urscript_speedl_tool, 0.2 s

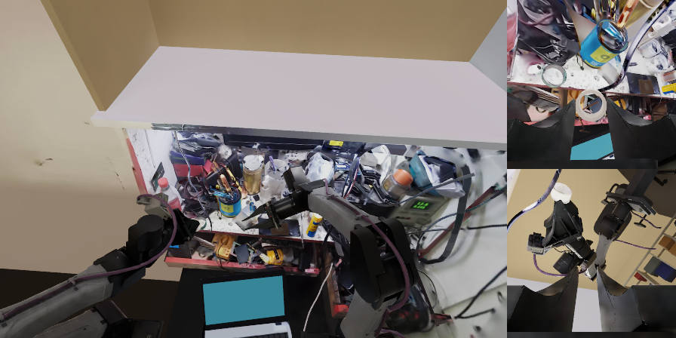R 2 627 353, -87 47 -13, 39 50 -77, 22. L -178 675 376, 31 38 87, 86 -50 -8, 36. Camera 823, 2 74 67, 100 -3 0

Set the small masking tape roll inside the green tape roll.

speedl(in_tool([0.075, 0.019, -0.002, -0.12, 0.15, -1.31]), a=5) # right
rq_move(183) # right
speedl(in_tool([-0.019, -0.191, 0.040, 0.05, -0.48, 1.32]), a=5) # left
rq_move(255) # left
